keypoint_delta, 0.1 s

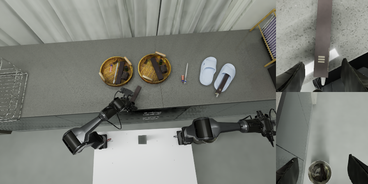R 666 844 99, 66 74 10, 15 0 -99, 60. L -92 935 254, 17 93 32, 90 -2 -43, 43. Camera 1017, -3 94 33, 100 3 0

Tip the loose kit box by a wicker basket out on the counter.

R500500500501500496499500504 L500505501501501496493500500
